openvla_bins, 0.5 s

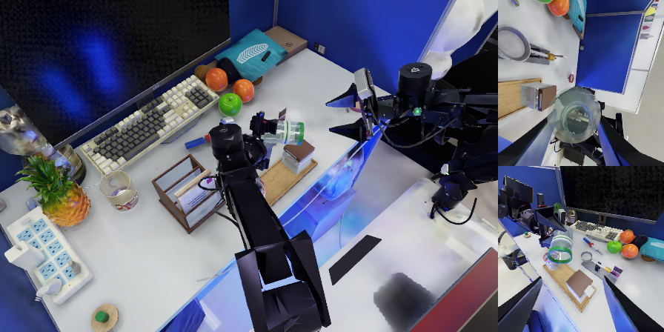R 201 -122 745, -96 10 25, 7 -81 59, 81. L 56 -82 744, 50 -51 70, 10 -77 -63, 56. Camera 766, 0 -56 -83

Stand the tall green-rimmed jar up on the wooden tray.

129 128 127 128 126 131 237 139 114 136 125 155 110 44
